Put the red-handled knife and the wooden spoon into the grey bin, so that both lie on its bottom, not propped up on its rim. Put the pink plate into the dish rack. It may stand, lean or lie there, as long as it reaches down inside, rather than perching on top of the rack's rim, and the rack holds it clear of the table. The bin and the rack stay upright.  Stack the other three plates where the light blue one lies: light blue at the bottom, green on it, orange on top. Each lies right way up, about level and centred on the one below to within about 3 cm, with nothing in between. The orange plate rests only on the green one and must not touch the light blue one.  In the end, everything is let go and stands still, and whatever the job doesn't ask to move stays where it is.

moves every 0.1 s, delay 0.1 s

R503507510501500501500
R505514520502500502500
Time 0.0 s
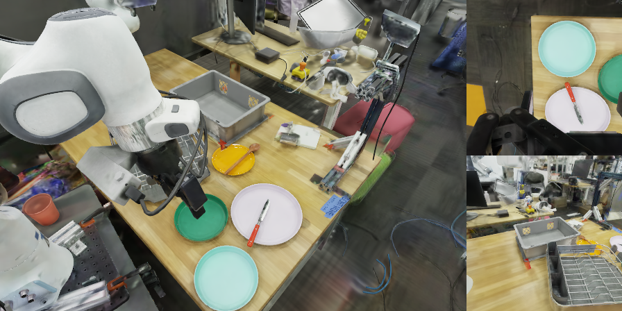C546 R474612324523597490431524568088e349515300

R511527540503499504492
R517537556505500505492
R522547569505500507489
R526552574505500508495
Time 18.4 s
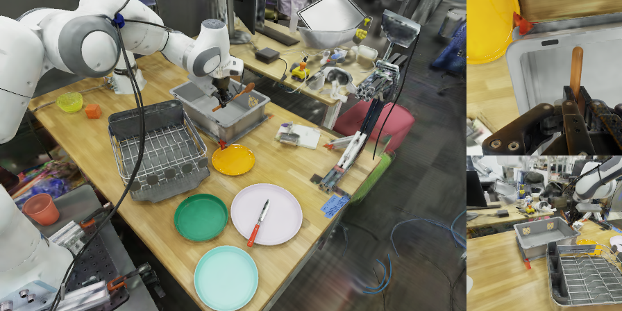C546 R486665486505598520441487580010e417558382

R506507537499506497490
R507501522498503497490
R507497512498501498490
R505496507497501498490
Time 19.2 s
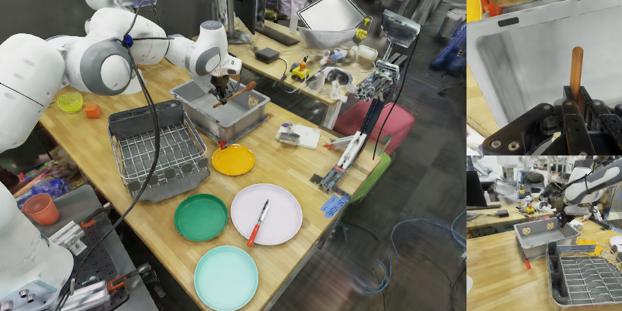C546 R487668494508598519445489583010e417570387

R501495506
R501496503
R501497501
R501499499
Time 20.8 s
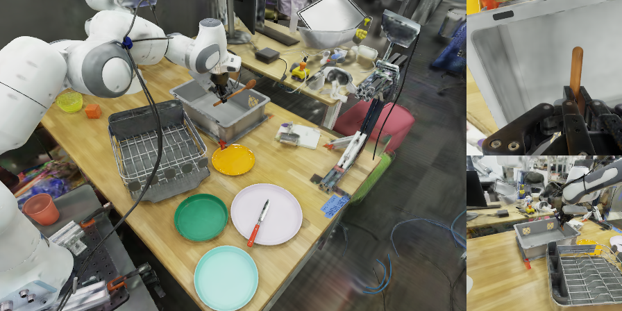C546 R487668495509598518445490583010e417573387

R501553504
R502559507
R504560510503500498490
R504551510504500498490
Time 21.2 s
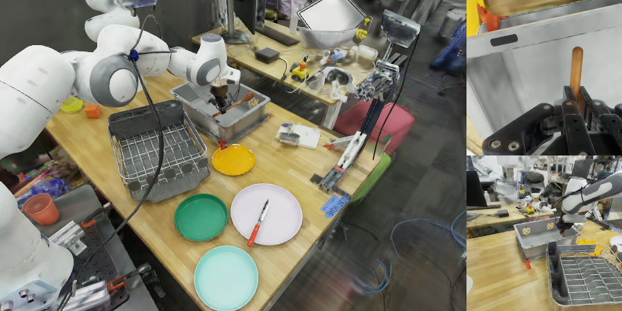C546 R486685493507599515445491583010e418581388

R504542510504500498490
R503532509504500498490
R503524509504500498490
R502516508504500498490
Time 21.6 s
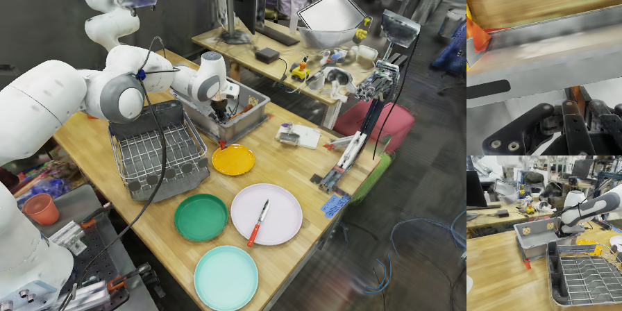C546 R485697492507599515445492583010e418591389

R502509508504500498490
R503504508504501498490
R503501508504501498490
R503500507503500498490
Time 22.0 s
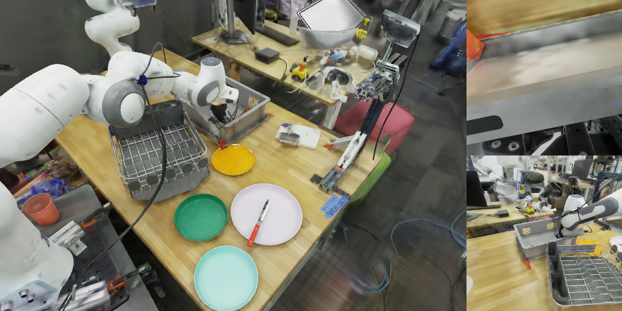C546 R485700492508598516445491583010e418593389

R503500506503500498490
R503501506503500498516
R503502506503500498516
R502502506503500499516
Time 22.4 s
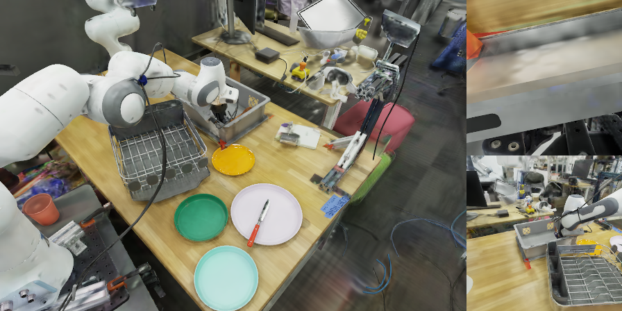C546 R485700493508598517445491583020e418593389

R501502504502500499507
R502501504
R502500504
R502500504
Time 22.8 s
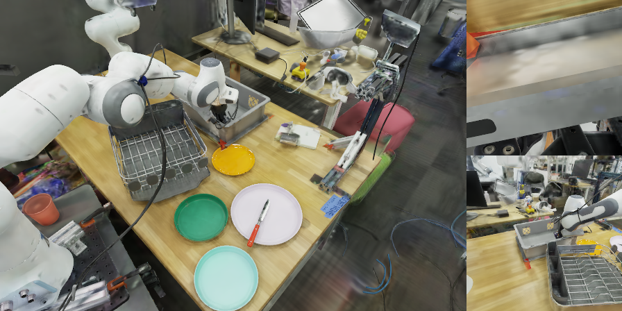C546 R485700493508598517445490583026e418593389

R502501503
R501501502
hold
hold
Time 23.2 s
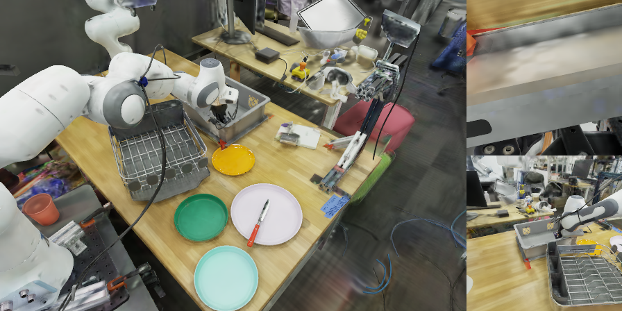C546 R485700494509598518445490583026e418594389

hold
hold
hold
hold
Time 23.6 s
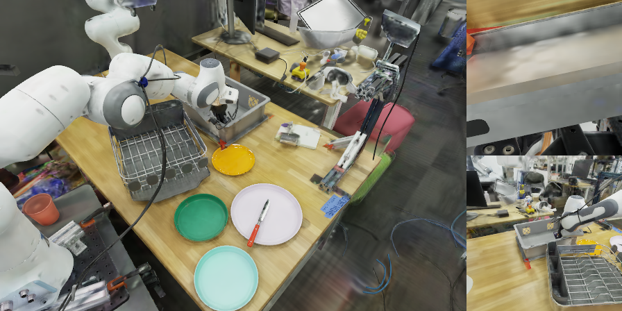C546 R485700494509598519445489583026e418593389

hold
R500488500
R500476500
R500451498
R499430495
R498414480498499501500
R496407464497497502500
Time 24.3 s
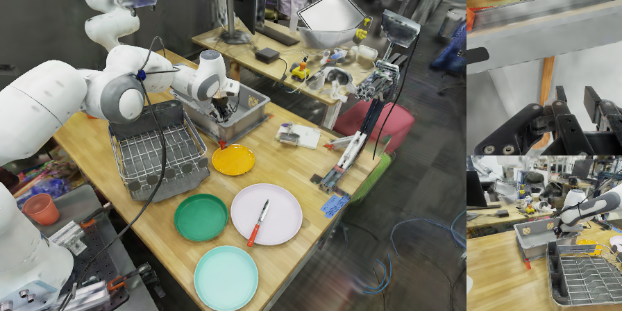C546 R488686498512597522445488582026e418584388

R495420437496495502500
R494434415495492502500
R493461396495489502500
R489483385496488502500
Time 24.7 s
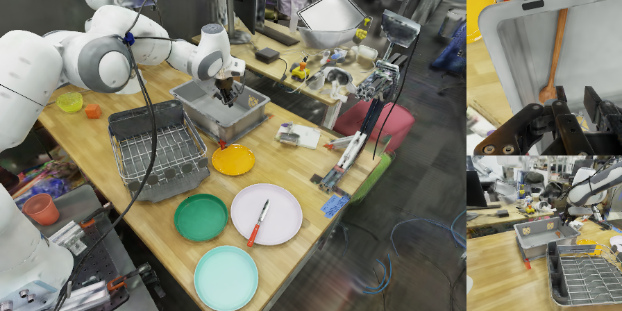C546 R495664485513597522441489580026e419562382

R486502381497487501500
R485510382498487500500
R486510386498487500505
R487507389499487500505
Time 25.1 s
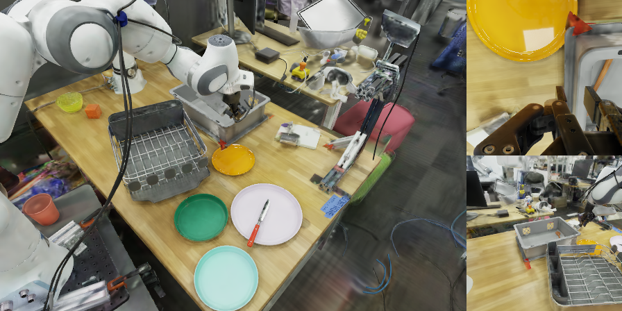C546 R499668455512597521433493574028e422545369

R489505392500487500505
R491504394500487499500
R492504395500488499500
R493504397500488498500
